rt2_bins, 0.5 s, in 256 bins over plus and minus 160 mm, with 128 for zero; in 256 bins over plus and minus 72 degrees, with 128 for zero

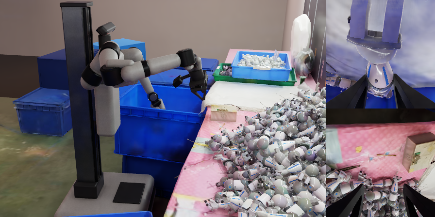R 466 -210 179, 30 29 -91, 6 95 32, 51. L 274 467 -270, 48 8 -87, -35 93 -11, 33. Camera 449 -1690 651, -10 93 -34, 99 11 0

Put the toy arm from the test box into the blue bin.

0 128 128 128 128 128 128 107 129 128 114 128 128 128 255
